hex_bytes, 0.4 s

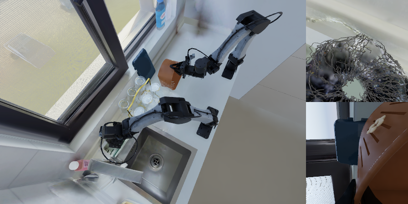R 66 652 533, -89 15 44, 14 99 -4, 6. L -300 798 148, -58 82 4, 7 0 100, 98. Camera 818, -7 91 42, 100 8 0

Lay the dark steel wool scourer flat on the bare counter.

7FB88F8117FE8017EAFFF800800800800800800004
